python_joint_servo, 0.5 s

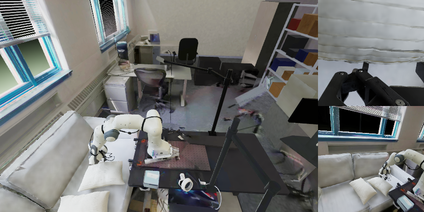R joints 13 80 -12 -87 34 165 53, 587 -33 64, 3 -5 -100, 97 23 1, 71. Camera -103 888 1506, 6 -81 -59, -100 -7 0
arm.servo_j([0.220, 1.395, -0.212, -1.512, 0.588, 2.887, 0.933])
arm.gripper.move(0.071)

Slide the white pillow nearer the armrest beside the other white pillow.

arm.servo_j([0.227, 1.370, -0.213, -1.542, 0.624, 2.896, 0.917])
arm.gripper.move(0.070)
